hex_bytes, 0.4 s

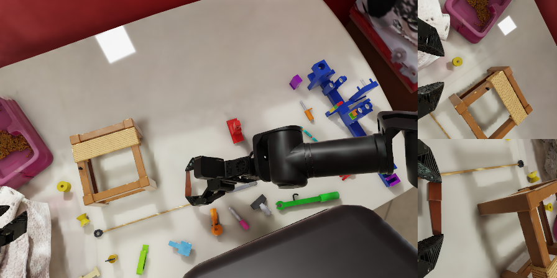R -67 906 91, -70 71 -7, -3 7 100, 74. L -427 701 8, 14 86 49, 96 0 -27, 40. Camera 942, 0 97 24, 100 0 0

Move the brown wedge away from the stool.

7FD7FB804800800800A7C80080080080080080092F
